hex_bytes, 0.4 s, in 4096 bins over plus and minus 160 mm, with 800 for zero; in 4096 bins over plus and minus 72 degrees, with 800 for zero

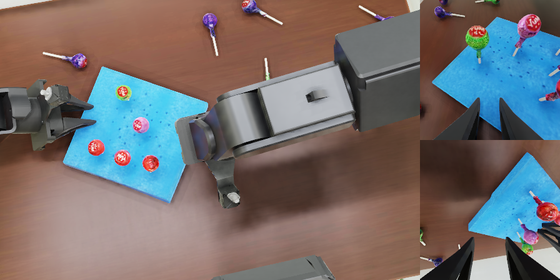R -16 956 241, -26 94 23, -94 -19 -29, 38. L -207 1024 294, 80 58 17, 20 1 -98, 24. Camera 1055, 0 97 24, 100 0 0

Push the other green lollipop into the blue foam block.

64B4918059309498289B37FF7FF7FE800800800C24
